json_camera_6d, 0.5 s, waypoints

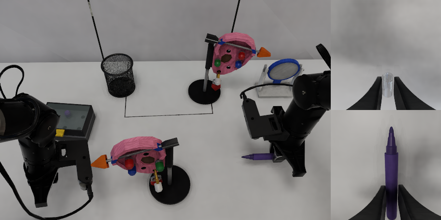R 255 104 645, 0 62 79, -3 -79 62, 14. L -260 156 609, -22 64 73, 24 76 -60, 15. Camera 623, -1 -62 -78
{"right": {"position": [0.255, 0.104, 0.645], "rotation": [-1.000, 0.021, -0.022, -0.030, -0.788, 0.615], "gripper": 0.014}, "left": {"position": [-0.260, 0.156, 0.609], "rotation": [0.946, -0.040, 0.321, 0.236, 0.764, -0.600], "gripper": 0.015}}

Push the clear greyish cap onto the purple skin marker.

{"right": {"position": [0.182, 0.078, 0.636], "rotation": [-0.940, -0.329, -0.094, 0.173, -0.694, 0.699], "gripper": 0.000}, "left": {"position": [-0.284, 0.136, 0.598], "rotation": [0.884, -0.397, 0.246, 0.459, 0.642, -0.614], "gripper": 0.000}}
